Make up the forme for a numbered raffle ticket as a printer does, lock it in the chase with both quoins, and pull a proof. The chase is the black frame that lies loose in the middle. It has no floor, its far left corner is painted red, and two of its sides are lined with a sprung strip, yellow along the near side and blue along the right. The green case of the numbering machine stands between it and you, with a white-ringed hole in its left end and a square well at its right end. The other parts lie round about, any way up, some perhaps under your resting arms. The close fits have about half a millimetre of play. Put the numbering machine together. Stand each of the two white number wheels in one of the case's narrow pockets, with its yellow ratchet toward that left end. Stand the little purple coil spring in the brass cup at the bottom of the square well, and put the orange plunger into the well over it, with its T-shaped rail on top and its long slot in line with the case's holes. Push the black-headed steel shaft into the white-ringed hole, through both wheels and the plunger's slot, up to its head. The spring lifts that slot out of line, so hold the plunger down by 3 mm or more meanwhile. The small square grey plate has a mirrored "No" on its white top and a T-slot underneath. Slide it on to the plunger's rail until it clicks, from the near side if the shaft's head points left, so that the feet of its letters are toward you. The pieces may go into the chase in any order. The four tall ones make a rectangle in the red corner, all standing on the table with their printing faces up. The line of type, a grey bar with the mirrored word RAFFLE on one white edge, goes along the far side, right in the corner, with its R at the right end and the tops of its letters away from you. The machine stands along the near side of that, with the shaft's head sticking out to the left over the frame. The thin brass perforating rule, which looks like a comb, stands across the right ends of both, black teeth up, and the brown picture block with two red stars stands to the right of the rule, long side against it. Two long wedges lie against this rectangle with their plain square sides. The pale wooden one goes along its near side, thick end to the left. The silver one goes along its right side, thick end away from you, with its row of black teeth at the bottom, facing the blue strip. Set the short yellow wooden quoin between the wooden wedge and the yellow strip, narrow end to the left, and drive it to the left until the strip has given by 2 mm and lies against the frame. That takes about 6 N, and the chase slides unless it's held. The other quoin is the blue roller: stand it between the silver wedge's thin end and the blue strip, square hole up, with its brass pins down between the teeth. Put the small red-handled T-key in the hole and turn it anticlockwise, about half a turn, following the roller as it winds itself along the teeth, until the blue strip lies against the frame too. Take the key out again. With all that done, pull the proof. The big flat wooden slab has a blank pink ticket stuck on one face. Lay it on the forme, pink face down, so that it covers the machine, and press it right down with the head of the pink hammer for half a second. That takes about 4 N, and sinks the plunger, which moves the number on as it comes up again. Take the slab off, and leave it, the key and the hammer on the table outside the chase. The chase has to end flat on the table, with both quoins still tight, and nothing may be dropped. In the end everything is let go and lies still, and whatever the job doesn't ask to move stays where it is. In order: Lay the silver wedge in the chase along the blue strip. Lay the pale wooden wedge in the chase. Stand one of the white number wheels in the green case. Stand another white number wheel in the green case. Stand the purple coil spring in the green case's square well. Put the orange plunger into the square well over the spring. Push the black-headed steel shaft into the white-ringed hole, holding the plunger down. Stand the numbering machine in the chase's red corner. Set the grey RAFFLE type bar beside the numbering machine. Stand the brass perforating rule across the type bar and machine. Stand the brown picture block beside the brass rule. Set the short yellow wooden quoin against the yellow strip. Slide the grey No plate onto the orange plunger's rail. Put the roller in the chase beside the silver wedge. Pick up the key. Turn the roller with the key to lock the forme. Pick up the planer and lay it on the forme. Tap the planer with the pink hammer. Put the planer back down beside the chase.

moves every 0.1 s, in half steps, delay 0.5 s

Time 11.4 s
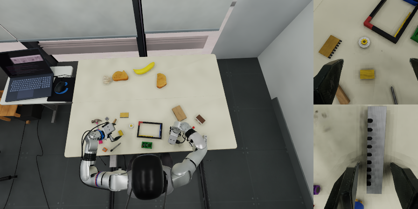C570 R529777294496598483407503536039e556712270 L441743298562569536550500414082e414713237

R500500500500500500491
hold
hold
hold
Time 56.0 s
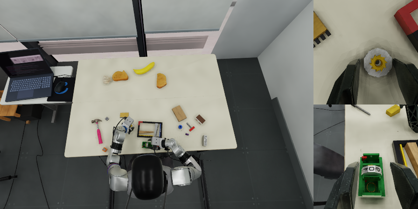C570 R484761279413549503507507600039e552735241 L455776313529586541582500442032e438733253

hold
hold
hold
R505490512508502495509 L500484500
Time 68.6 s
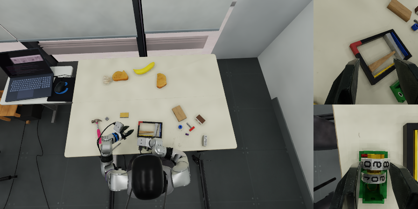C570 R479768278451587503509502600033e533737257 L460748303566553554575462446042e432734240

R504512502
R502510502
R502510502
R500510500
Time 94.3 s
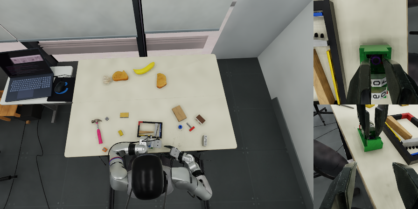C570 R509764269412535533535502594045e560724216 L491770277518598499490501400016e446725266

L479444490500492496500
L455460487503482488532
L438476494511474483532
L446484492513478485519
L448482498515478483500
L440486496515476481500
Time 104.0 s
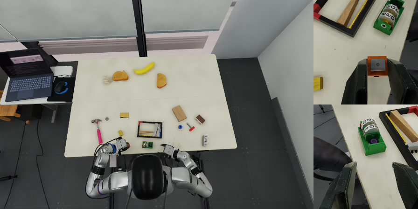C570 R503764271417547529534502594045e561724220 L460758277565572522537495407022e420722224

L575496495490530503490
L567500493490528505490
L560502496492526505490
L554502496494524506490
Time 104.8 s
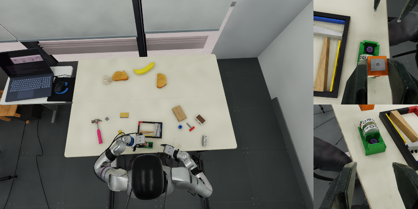C570 R503764271417547529534502594045e561724220 L486754278566574492502488401022e427726249

L512512505504506500490
L510512505
L508510507
L506512504
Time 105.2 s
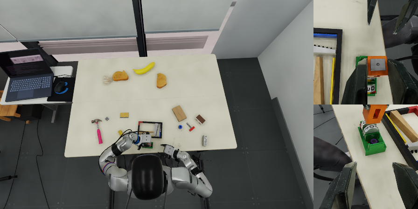C570 R503764271417547529534502594045e561724220 L491757277564575484494484402022e431727255

L506512504
L506508504
L506502504
L506498504
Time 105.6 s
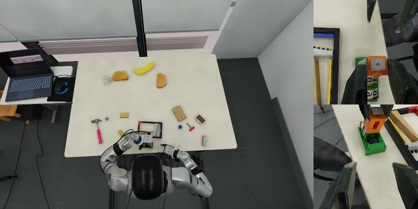C570 R503764271417547529534502594045e561724220 L492760277563576483493484402022e432727255

L506496502
L506496502
L506496504
L504496502
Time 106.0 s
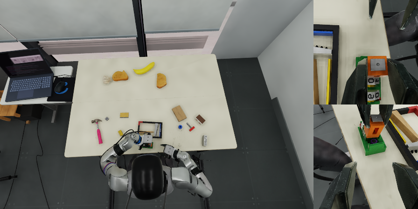C570 R503764271417547529534502594045e561724220 L492762277563576483493484402022e433728254

L504496502
hold
hold
hold
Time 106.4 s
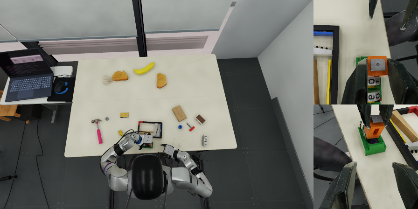C570 R503764271417547529534502594045e561724220 L492762277563576483492484402022e433728254

hold
hold
L498502500
L496504502
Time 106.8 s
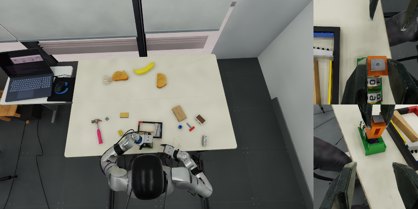C570 R503764271417547529534502594045e561724220 L492762277563576483492485401022e433728255

L496508502
L496512502
L496514500
L496514500
L498512500
L498512500
L500510500
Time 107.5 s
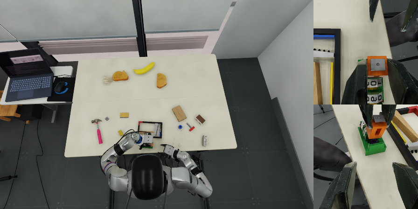C570 R503764271417547529534502594045e561724220 L493762278564575484491486401022e433728255

L502508502
L502506502
L502504504
L502502504
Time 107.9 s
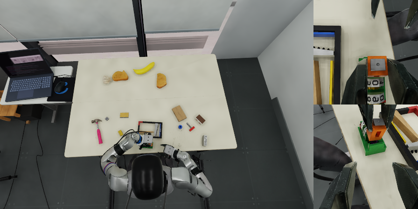C570 R503764271417547529534502594045e561724220 L492763278563576484491486401022e433728254

L504502504
L502504504504498494490
L498506502507498488490
L496506500511498485490
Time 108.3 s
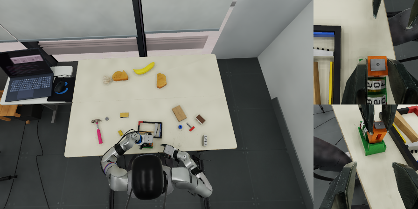C570 R503764271417547529534502594045e561724220 L493764278563576483491486401022e434729254

L496504502513498485490
L496504502513498485490
L496504502511500487490
L496504500509500489490
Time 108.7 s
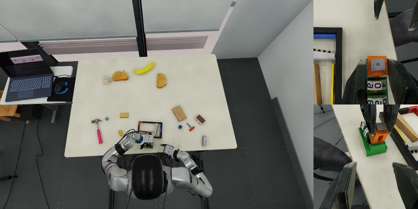C570 R503764271417547529534502594045e561724220 L494765278566574485491488401022e434729253

L496504500509500489490
L494510500507498492490
L496514502
L496512502
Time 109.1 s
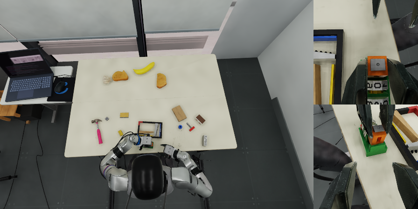C570 R503764271417547529534502594045e561724220 L493765278572569490491496401022e432731248

L496508500
L498504498
L498504496
L498504496
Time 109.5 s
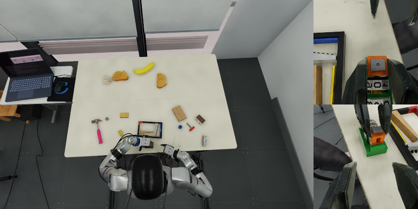C570 R503764271417547529534502594045e561724220 L493766278575565493490501400022e431731246

L498504496
L498502498
hold
hold
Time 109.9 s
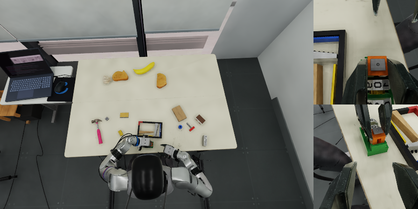C570 R503764271417547529534502594045e561724220 L493767278575565494491501400022e431732245

L498502498498500500514
L498502500498500502508
hold
hold
hold
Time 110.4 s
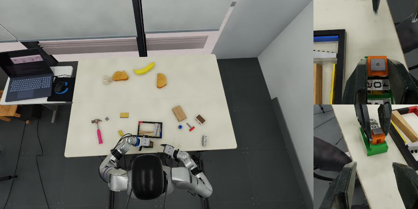C570 R503764271417547529534502594045e561724220 L493767278575565494491501400022e431732245

hold
hold
L500486500
L500472500
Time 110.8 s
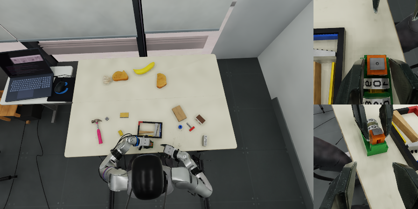C570 R503764271417547529534502594045e561724220 L492768278575566494492500400030e431731245

L490452497502496498500
L480440497500492498500
L455458491498484500506
L437478488498480502506
L431492487498478502500
L430490491502476500500
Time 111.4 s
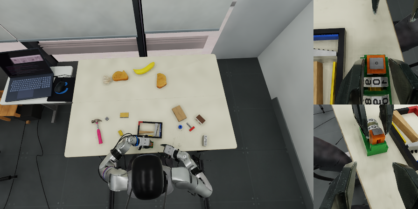C570 R503764271417547529534502594045e561724220 L491764278574567494492500400030e429730244

L428490491504476500500
L426492493502476502500
L428490497504476502500
L424492495504474502500
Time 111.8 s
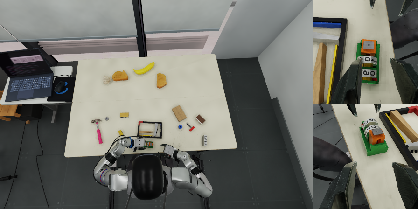C570 R503764271417547529534502594045e561724220 L481761276572569500503497400035e423727238

L422494495504474502500
L420494498504474504500
L418496498504474504500
L418496494502474504500
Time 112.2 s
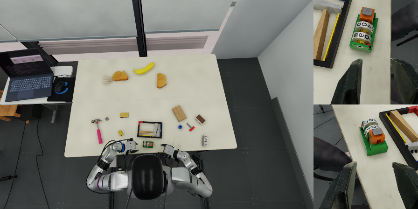C570 R503764271417547529534502594045e561724220 L468761273569571510517497402035e419721227

L416496494502474504500
L414496492502474506500
L414498492502474506500
L412498490500474506500
